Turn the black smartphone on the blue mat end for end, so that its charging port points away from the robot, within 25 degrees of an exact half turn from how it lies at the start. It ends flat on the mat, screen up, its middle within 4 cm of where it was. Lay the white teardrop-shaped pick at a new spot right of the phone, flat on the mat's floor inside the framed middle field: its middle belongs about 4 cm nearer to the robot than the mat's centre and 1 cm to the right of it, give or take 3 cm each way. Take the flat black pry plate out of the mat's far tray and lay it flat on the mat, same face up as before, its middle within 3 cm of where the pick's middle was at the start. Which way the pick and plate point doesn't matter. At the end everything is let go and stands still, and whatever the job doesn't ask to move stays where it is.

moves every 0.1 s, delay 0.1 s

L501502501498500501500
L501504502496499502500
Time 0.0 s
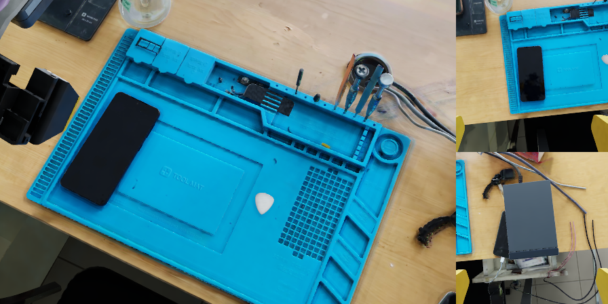C569 R577620242522588542587502451093 L450624317522590539586501449093

L503517506491498505500
L505527507487498507500
L507546509485497508500
L507560509484496509500
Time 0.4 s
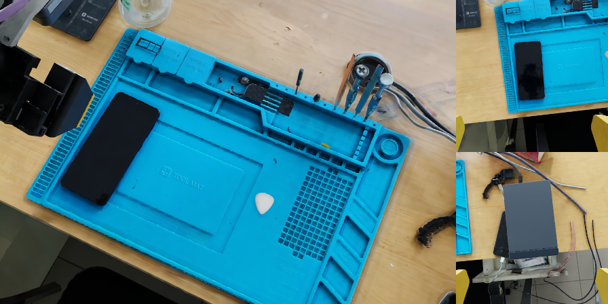C569 R577620242522588542587502451093 L452630320519593530586500449093

L506574510483495510500
L508579516485495510500
L508581518487495509500
L508580518488495509500
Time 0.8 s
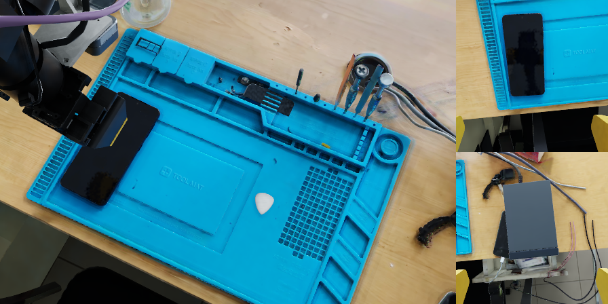C569 R577620242522588542587502451093 L455658322507599508587497451093

L506570514491496507500
L504561511494497506500
L502543507498497504500
L501529504500498503500
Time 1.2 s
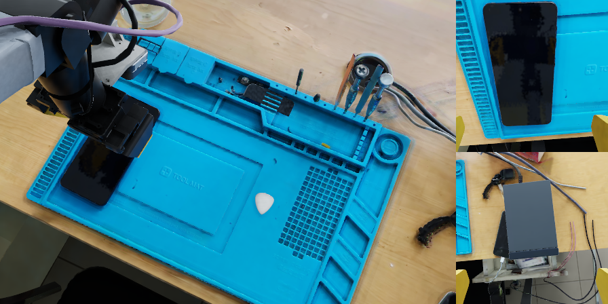C569 R577620242522588542587502451093 L456679326502600498589497454093

L501516502
L500509500
L499506498499499503500
L497506496498499503500
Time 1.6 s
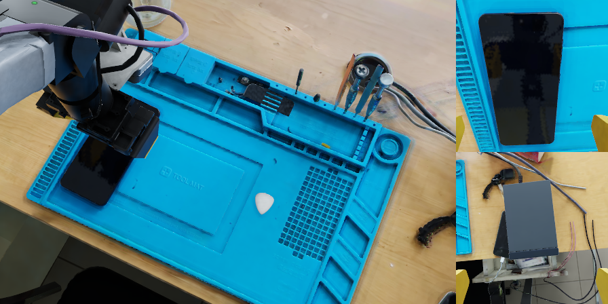C569 R577620242522588542587502451093 L457682328503600501589498454093

L497506494497499503500
L497506494497499504500
L497505494496499504500
L497505494496499504500
L497505494496499503500
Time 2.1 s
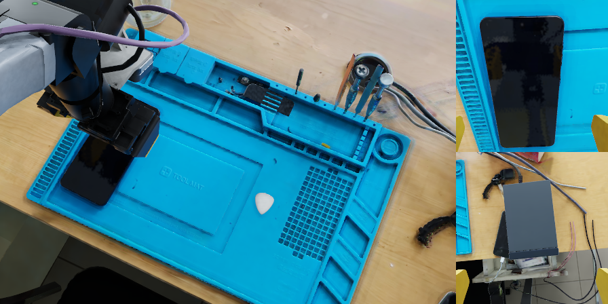C569 R577620242522588542587502451093 L457682328503600502589498454093

L497504494497499503500
L497504494497499503500
L497504494497499503500
L497504494497499503500
L497504494497499503500
L497504494497499503500
L497504494497499503500
L497503494497499503500
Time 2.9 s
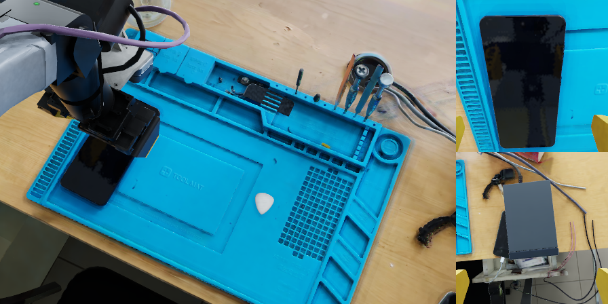C569 R577620242522588542587502451093 L457682328502600501589499454093

L497502494497500502500
L497502494497500502500
L497501494497500502500
L497501494497500502500
L498501494497500502500
L498501494497500502500
L498501494497500501500
L497501495
L497501494
L497507494
L497514494
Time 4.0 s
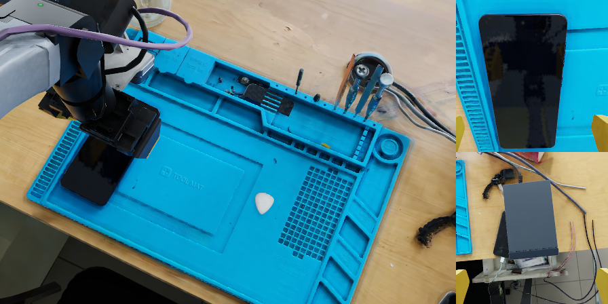C569 R577620242522588542587502451093 L457683328501600501589500455093

L497522494
L498526497499501501500
L499522501
L500518504
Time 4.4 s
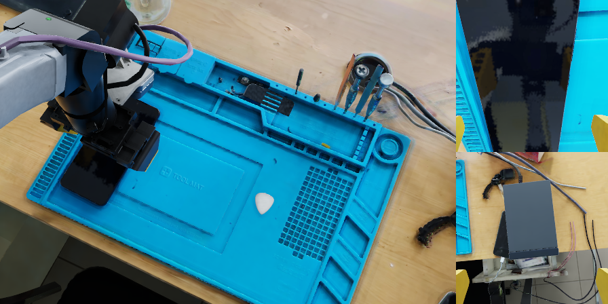C569 R577620242522588542587502451093 L456689325499600497589499455093

L501513505
L501511504
L500510503
L500509503
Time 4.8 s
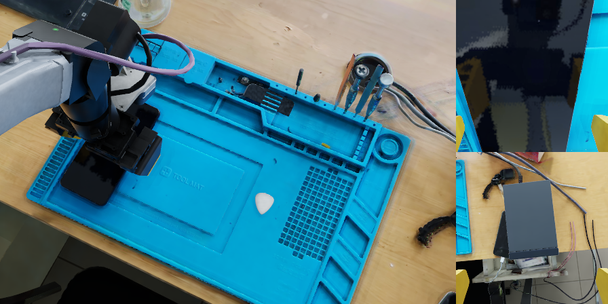C569 R577620242522588542587502451093 L456694325500600498589499455093

L500506502
L500505501
L499505500
L499505500
L499505500
L499505500
L499505500
L499505500
L499505500
L499505500500500500495
L499505500500500500495
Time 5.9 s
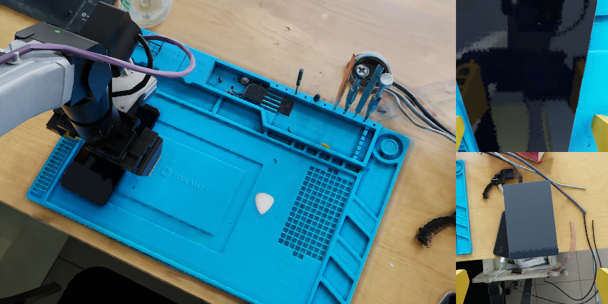C569 R577620242522588542587502451093 L456694325499600499589500454091

L500504500500500499490
L501504499499501499490
L502504499499501498490
L503503498498500498490
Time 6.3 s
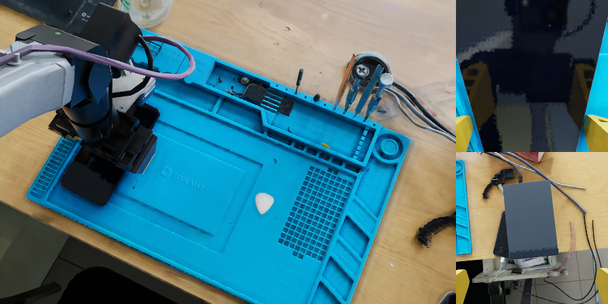C569 R577620242522588542587502451093 L455695326498600500589502454080

L502502498499500498490
L501502498499500498490
L501502498499501498495
L501502498498501499495
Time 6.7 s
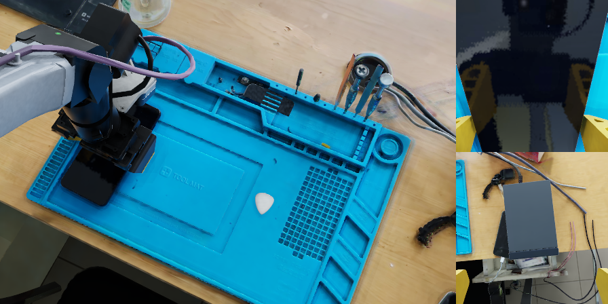C569 R577620242522588542587502451093 L455695326498600500589501454075

L501502498498500499495
L501502498498500499505
L502502499
L502502499
L502502499
L502502499
L502502499
L502502499
L502496499
L502490499
L502479499
L502468499
L503465499499490498500
L505466500501479498500
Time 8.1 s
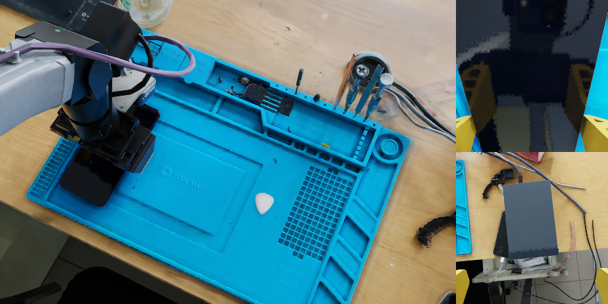C569 R577620242522588542587502451093 L455693326498600498590501455075

L509472497501457498500
L513474494502440498500
L518475494503428498500
L521475495503421498500
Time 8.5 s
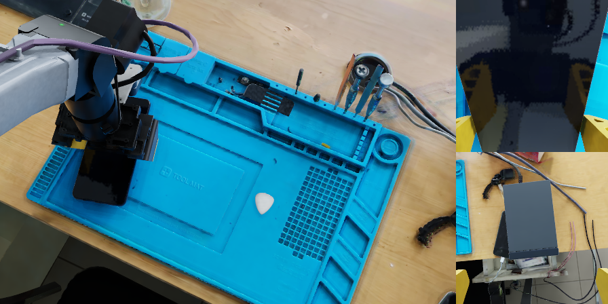C569 R577620242522588542587502451093 L457692324497600496600503491075

L520475496504417498500
L519475496504415498500
L516478497503423497500
L513480498503430497500
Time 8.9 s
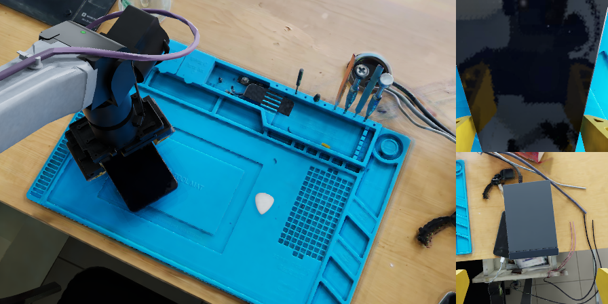C569 R577620242522588542587502451093 L463691322497600496572505569075

L509487500503451497500
L507494501503469497500
L506502501502484497500
L505509501502491497500
